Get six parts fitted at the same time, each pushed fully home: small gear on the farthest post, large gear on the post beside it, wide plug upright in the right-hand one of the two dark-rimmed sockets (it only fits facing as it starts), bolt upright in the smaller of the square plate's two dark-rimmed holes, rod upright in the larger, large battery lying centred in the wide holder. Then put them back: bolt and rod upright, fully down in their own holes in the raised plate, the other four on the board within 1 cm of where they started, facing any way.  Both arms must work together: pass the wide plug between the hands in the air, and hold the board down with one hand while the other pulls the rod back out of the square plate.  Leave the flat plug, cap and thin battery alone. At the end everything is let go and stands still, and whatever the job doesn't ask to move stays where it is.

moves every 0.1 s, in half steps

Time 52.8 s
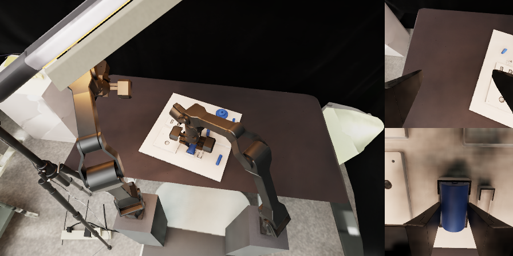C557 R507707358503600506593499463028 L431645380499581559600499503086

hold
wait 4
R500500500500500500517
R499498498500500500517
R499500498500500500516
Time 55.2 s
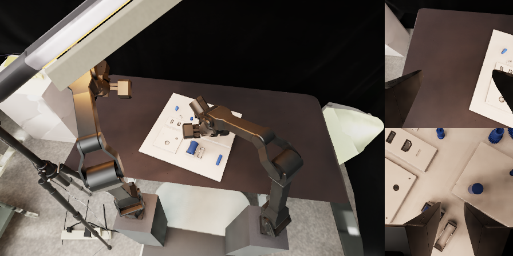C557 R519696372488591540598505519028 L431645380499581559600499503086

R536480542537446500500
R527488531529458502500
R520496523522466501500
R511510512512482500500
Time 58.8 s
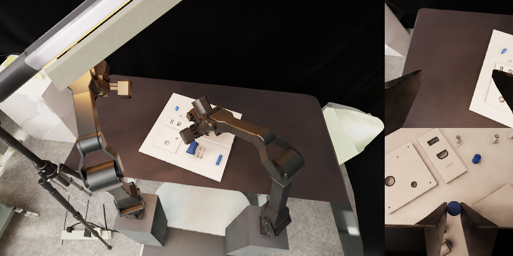C557 R507696374470586541581501558013 L431645380499581559600499503086

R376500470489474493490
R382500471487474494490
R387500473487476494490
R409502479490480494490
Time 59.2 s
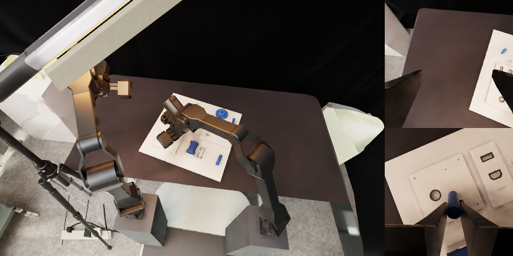C557 R484697369469591528571503571013 L431645380499581559600499503086

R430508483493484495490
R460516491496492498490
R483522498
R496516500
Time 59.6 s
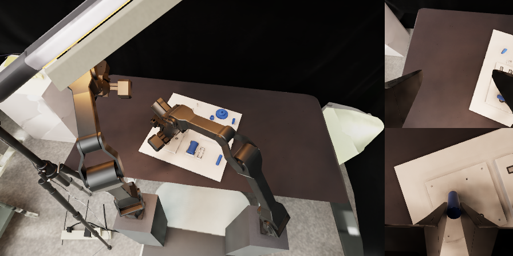C557 R477700368469592524567503575013 L431645380499581559600499503086

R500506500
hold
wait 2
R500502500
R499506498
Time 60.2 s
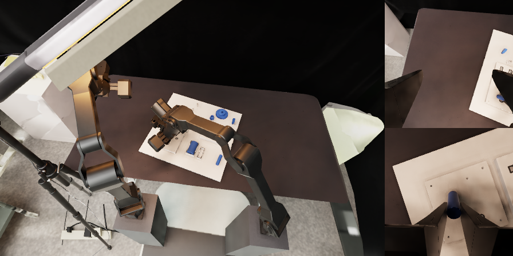C557 R477701368469592524567503574013 L431645380499581559600499503086

R499506498
R500506500
R499506503
R498506504
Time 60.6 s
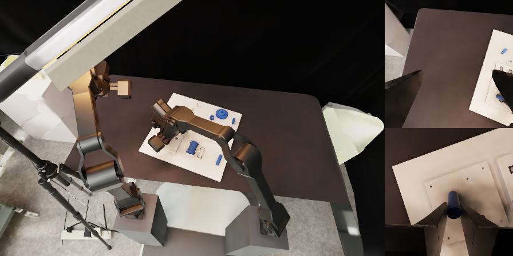C557 R477701368468592524567503574013 L431645380499581559600499503086

R496504505
R495504503
R501504502504500507490
R502506496510500513490
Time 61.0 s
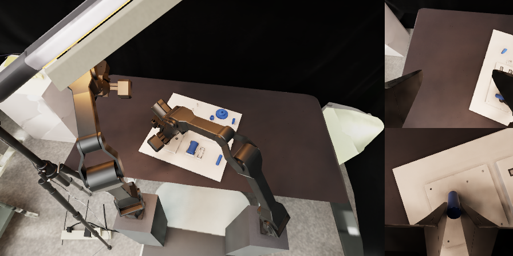C557 R476701368466590526567503575013 L431645380499581559600499503086

R507506496512500514490
R504508495511500512490
R505508497510500513490
R506510494510500513490
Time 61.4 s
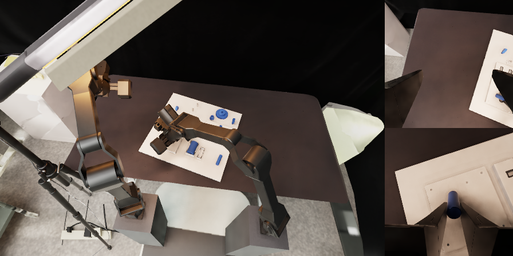C557 R477701368458585533566504575013 L431645380499581559600499503086

R506510494508500509490
R502510496
R503508501
R502512499
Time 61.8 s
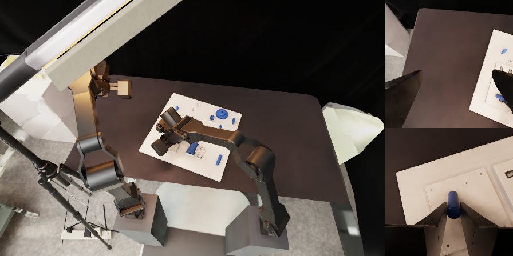C557 R477702367454581537566504575013 L431645380499581559600499503086

R502514499
R502512499
R503512498
R505514497
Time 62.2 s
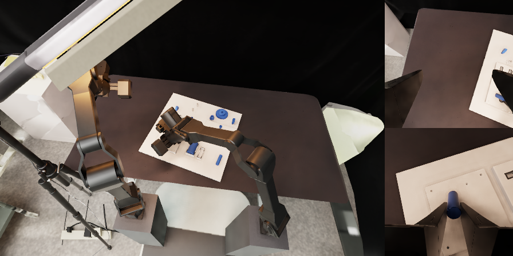C557 R477702368453580537566504575013 L431645380499581559600499503087

R503514498
R502514496
R503512498
R503512498
R503512498
R503514498
R503502498
R502490499
R500486500
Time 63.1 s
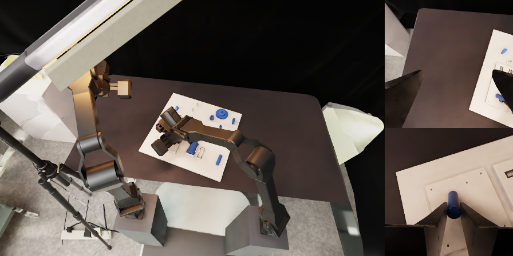C557 R477701367455582536566504575013 L431645380499581559600499503087

R500484500
R498488501490500487490
R499498503479500475490
R501502502479500475490
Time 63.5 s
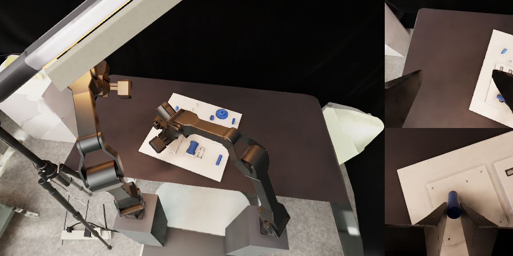C557 R477700367464589528566504575013 L431645380499581559600499503087

R500504500485500481490
R499502503492500491490
hold
hold
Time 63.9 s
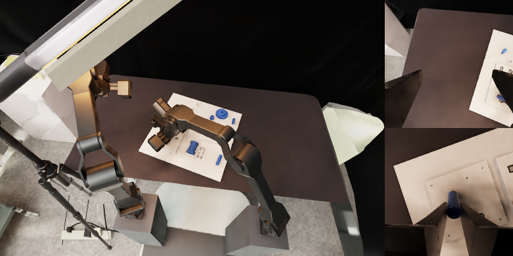C557 R477700367469592523567503574013 L431645380499581559600499503087

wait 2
R500504500
R500508500
R499508498
R499508498
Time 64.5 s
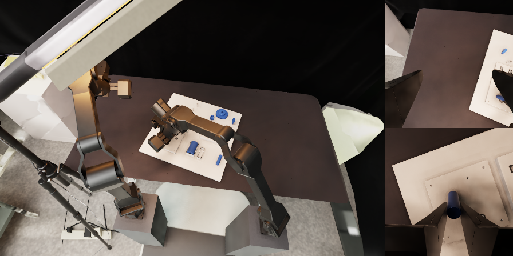C557 R477701367469592523567503574013 L431645380499581559600499503087

R500508500
R498504501
R498504501
R497506502
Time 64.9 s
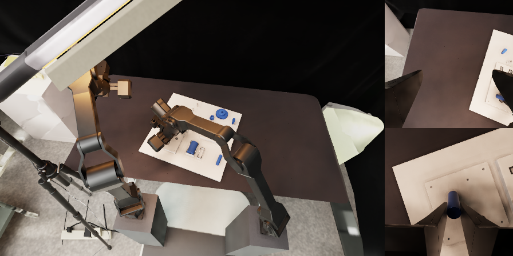C557 R477701368469592524567503574013 L431645380499581559600499503087

R495506503
R500504500507500508490
R504506495511500515490
R506506494511500515490
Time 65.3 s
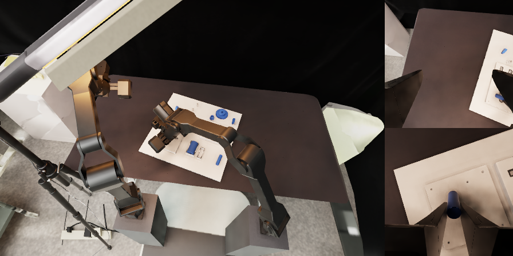C557 R476701368463588529566504575013 L431645380499581559600499503087

R504508495510500513490
R505510493511500512490
R506508494511500512490
R505508497507500508490
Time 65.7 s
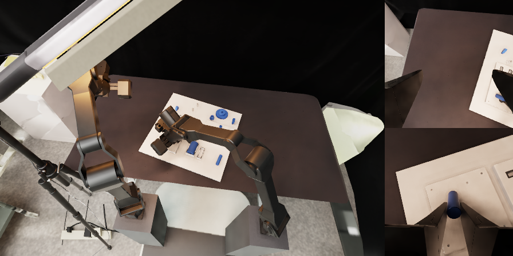C557 R477702367455582536566504575013 L431645380499581559600499503087

R502510496
R502510499
R503512498
R503516498
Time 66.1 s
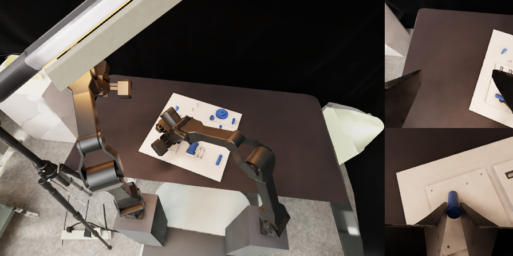C557 R477702367454581537566504575013 L431645380499581559600499503087

R502516496
R502514496
R500500500500500500490
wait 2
R502506499
R502494499
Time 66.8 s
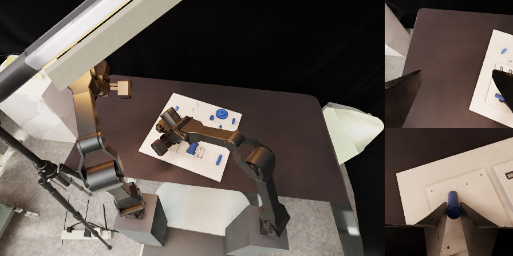C557 R477702367454581537566504575013 L431645380499581559600499503087

R502484499
R502490499489500485490
R500496500479500475490
R497498499479500475490
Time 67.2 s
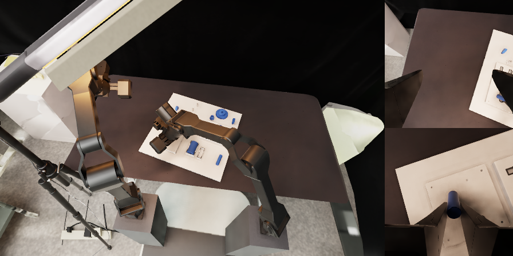C557 R477701367463589528566503575013 L431645380499581559600499503087

R499502498482500480490
R498500501491500489490
hold
hold
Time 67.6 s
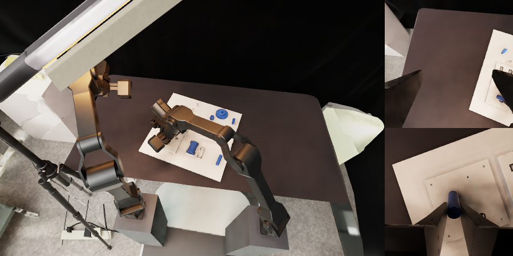C557 R477701367470592523567503574013 L431645380499581559600499503087

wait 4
R500500500
R501500502501500502490
R500506500
R500508500
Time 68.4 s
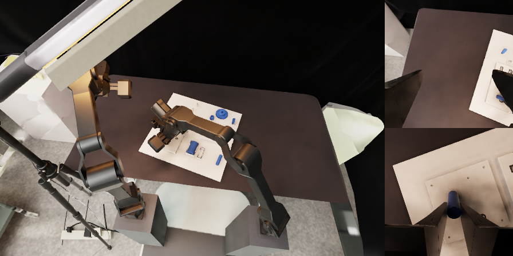C557 R477701367469592524567503574013 L431645380499581559600499503087

R499506503
R498504504
R496504505
R496504505
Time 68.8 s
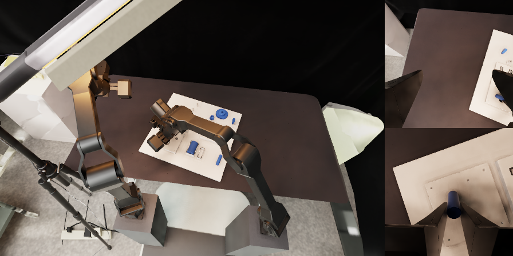C557 R476701368469592524567503574013 L431645380499581559600499503087

R501504502506500506490
R505506497511500515490
R507508496512500514490
R507508496511500512490
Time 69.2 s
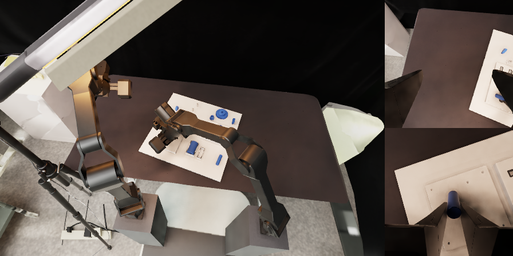C557 R477701368461587530566504575013 L431645380499581559600499503087

R507508496511500512490
R507508496510500513490
R505508497508500509490
R505510497
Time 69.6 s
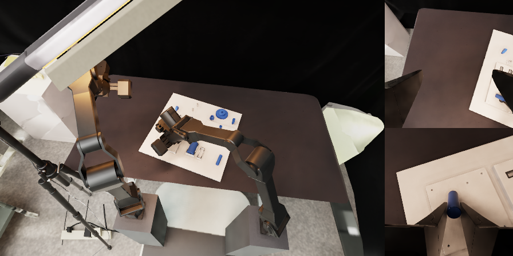C557 R477702367454581536566504575013 L431645380499581559600499503087

R503510498
R502510499
R503514501
R503514498
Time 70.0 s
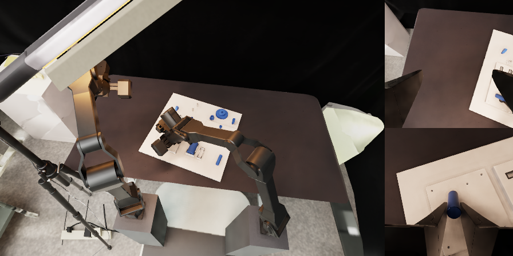C557 R477702367453580537566504575013 L431645380499581559600499503087

R503512498
R504512495
R503512498
R503512498
R503512498
R503510498
R503512498
R506512499
R503510498
R505512497
R503512498
R505514497
R503510498
R505512497
R503502498
R502492499
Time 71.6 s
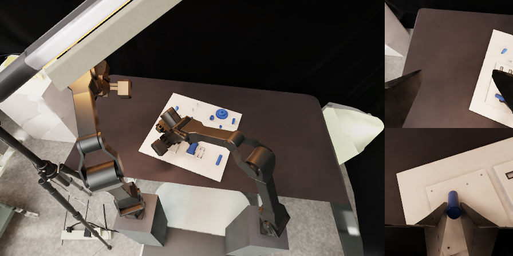C557 R477702367454581537566504575013 L431645380499581559600499503087

R502486499
R500482500
R498490501489500488490
R498496504479500475490
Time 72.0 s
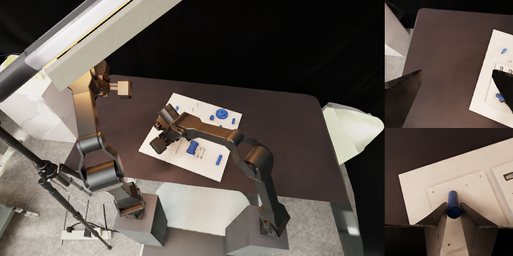C557 R477699368456583534566504575013 L431645380499581559600499503087

R501502502479500475490
R503504501486500483490
R500502500493500492490
R499500503
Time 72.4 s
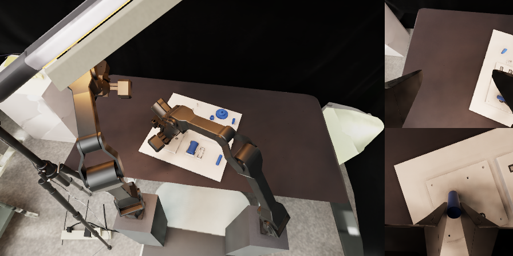C557 R477700367469592524567504574013 L431645380499581559600499503087

hold
hold
hold
hold
R502486499
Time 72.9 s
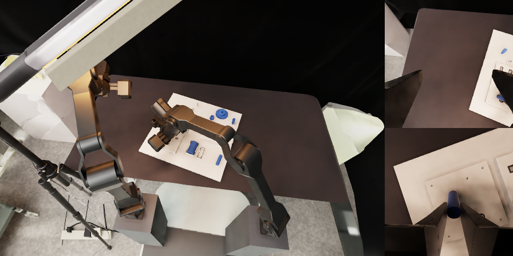C557 R477700367469592523567504574013 L431645380499581559600499503087

R502472499
R518472503499504498490
R537482509498508497490
R577494518494516494490
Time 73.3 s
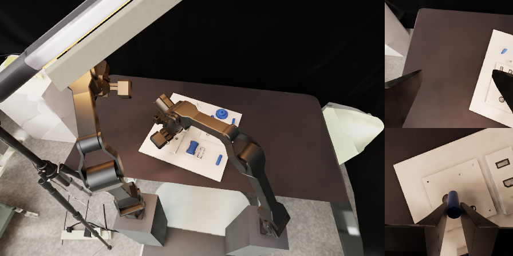C557 R482696368471593523569503572013 L431645380499581559600499503087

R603500522492522493490
R623502526491526492490
R628502526491528492490
R623500526492526491490
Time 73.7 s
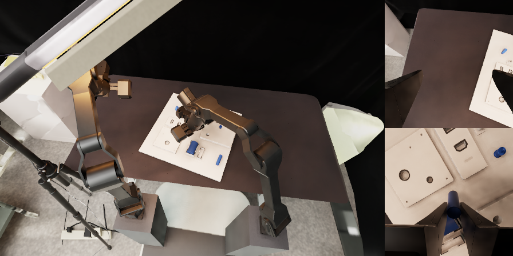C557 R507695373481596522581503558013 L431645380499581559600499503087

R619500526492526491490
R597504520493520492490
R575508514494516494490
R539516508498508497490
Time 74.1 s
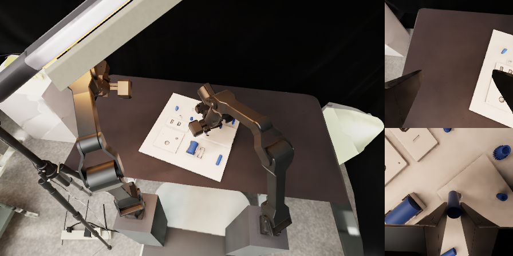C557 R525696377488597520589501546013 L431645380499581559600499503087

R516522504
R503516501
R500504500
hold
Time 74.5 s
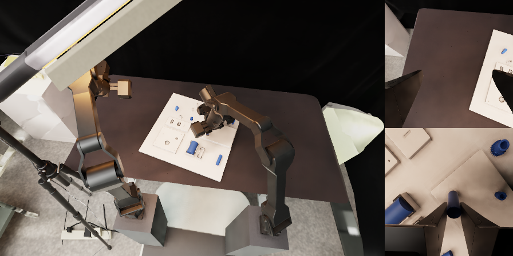C557 R526699377489597520589501546013 L431645380499581559600499503087

hold
R499502498
R500506500
R500508500
R500506500
R501506497
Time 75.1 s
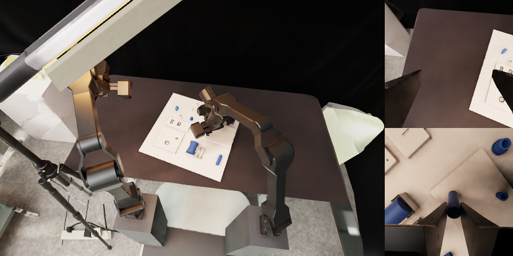C557 R526700377489597520589501546013 L431645380499581559600499503087

R502504496497500499490
R503502494
R504500495
R502502499494502497490
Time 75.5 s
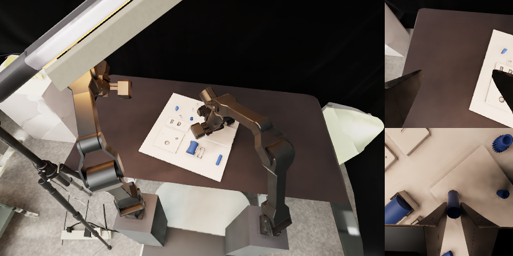C557 R526700376489598519589501546013 L431645380499581559600499503087

R498502504484500493490
R497500506483500491490
R497500506483500491490
R496504505483500491490
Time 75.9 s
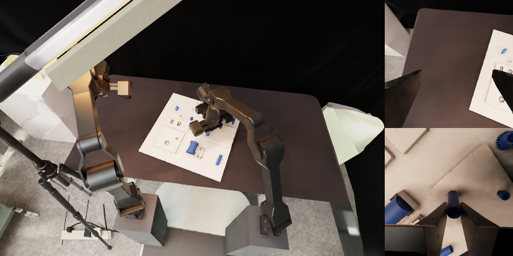C557 R526701377495600507589501546013 L431645380499581559600499503087

R497504506483500491490
R499504503490500494490
R500504500
R499508503
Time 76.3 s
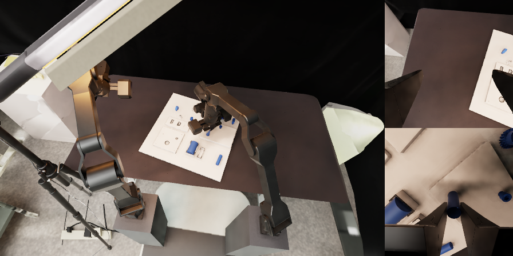C557 R525701378499600501589501545013 L431645380499581559600499503087

R501510502
R501508502
R498508501
R500508500
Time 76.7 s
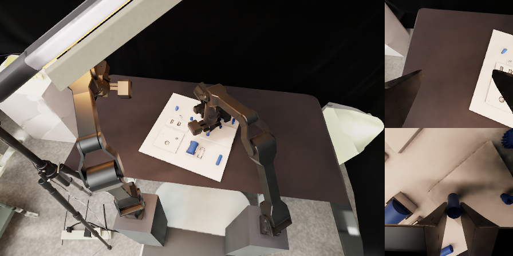C557 R525703378499600501589501545013 L431645380499581559600499503087

R500506500
hold
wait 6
R500500500500500500515
R500500500500500500515
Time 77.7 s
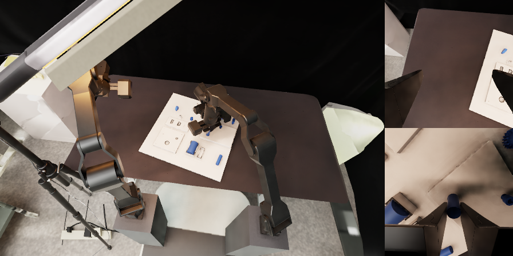C557 R525703378499600501589501545021 L431645380499581559600499503087

R500502500500500500514
hold
R502496499506500503500
R499494498513500506500
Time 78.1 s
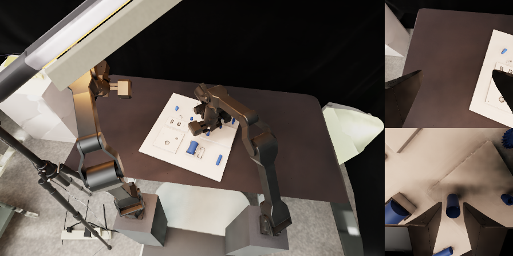C557 R526703378497600504589501545026 L431645380499581559600499503087

R499494498523500512500
R500492500530498515500
R500494500525498511500
R499496498516500507500
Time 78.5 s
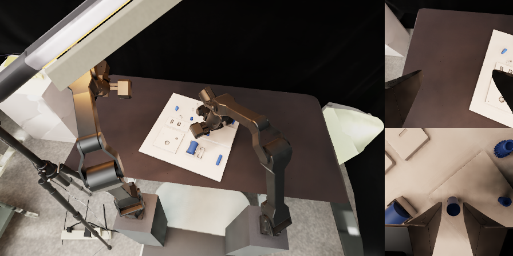C557 R525702378489597520589501546026 L431645380499581559600499503087

R499498498506500503500
hold
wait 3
R499504503
R500506504503500501500
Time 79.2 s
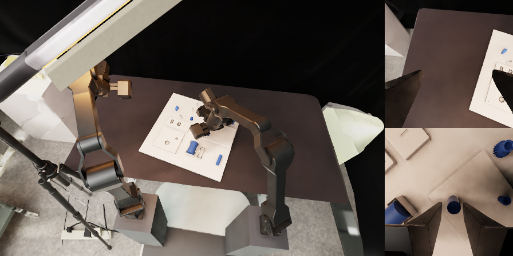C557 R525702378488597522589500546026 L431645380499581559600499503087

R499508503
R500510500
R502506499500500500474
R499504498500500500474
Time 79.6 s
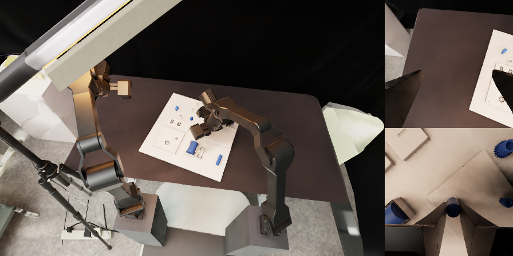C557 R525703378487596523589501546014 L431645380499581559600499503087

R500500500500500500487
R502502499497500499488
R500500500500500500488
R500500500500500500488
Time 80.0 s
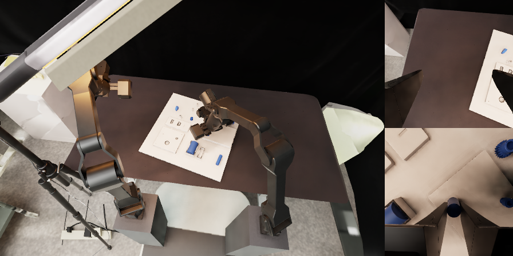C557 R525703378487597523589501546013 L431645380499581559600499503087

R499490498
R500478500
R500464500
R499458498
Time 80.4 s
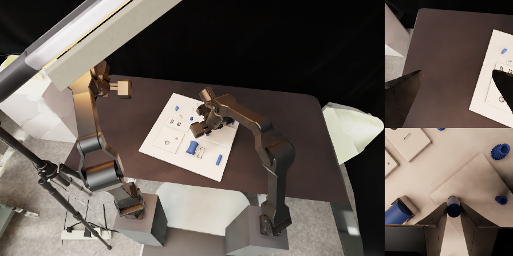C557 R525699378488597523589500546013 L431645380499581559600499503087

R478470494502496503490
R459484489505490504490
R423496478507482508490
R396498472509478511490
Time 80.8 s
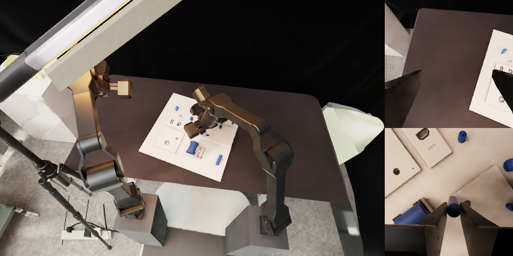C557 R515696375482595525584501554013 L431645380499581559600499503087

R382500467509474511490
R379500466511472512490
R385500469511474512490
R388498470510476513490
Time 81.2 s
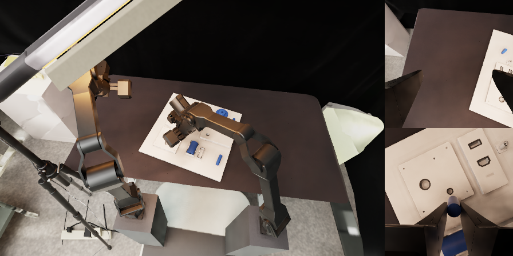C557 R491696369470591528573503568013 L431645380499581559600499503087

R410504476507480508490
R430508483506484506490
R463514491505492504490
R484522496
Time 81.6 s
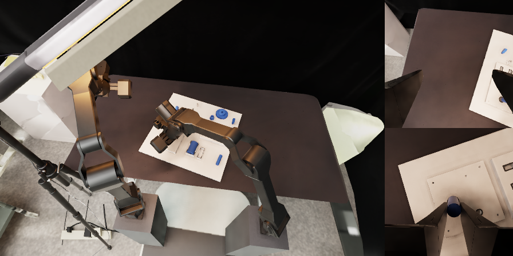C557 R479699366464589528566503575013 L431645380499581559600499503087

R497516499
R500506500
hold
hold
R500502500501500495490
